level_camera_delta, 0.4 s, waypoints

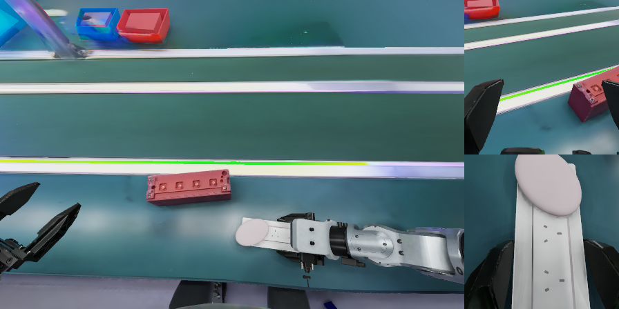R 95 446 14, -72 69 9, 13 0 99, 55. L -282 281 59, 39 28 88, 92 -3 -40, 82. Camera 456, -3 91 42, 100 3 0

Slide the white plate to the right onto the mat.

R549484500499484499473 L500500500
